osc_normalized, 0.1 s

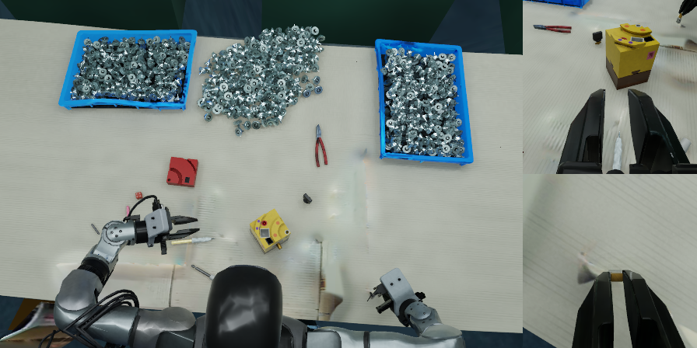R 133 -313 37, 42 26 -87, 54 -84 1, 8. L 235 152 150, 25 -91 -33, -96 -27 0, 17. Camera 42 -8 1158, 31 1 -95, 7 -100 1

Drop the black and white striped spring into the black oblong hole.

[0.003, 0.005, 0.061, 0.000, 0.000, 0.000, 1.00, 0.000, 0.000, 0.000, 0.000, 0.000, 0.000, 0.60]
